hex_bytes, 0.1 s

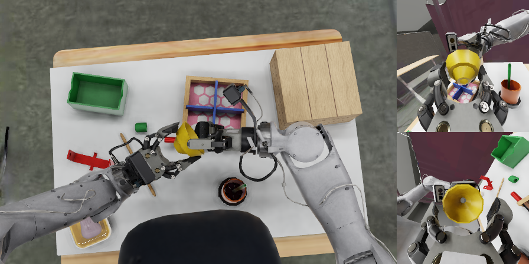R -19 1116 177, -100 8 4, 9 93 35, 117. L -24 1118 170, 84 -26 47, 53 25 -81, 70. Camera 1345, 0 99 17, 100 0 0

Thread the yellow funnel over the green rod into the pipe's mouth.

7FD7FB81E800800800076800800800800800800888
